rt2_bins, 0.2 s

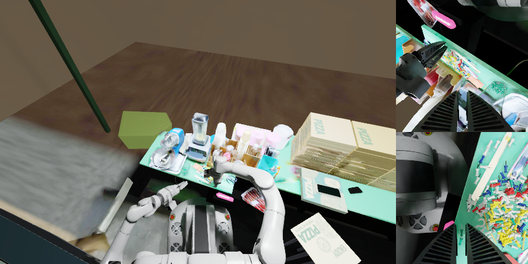R 537 -110 15, 0 0 -100, 100 -5 0, 15. L 483 115 160, 66 -54 -52, 16 78 -61, 14. Camera -47 35 1247, 68 -1 -73, -1 -100 1

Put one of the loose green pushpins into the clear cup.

0 128 128 129 128 128 128 255 128 128 128 128 128 128 223
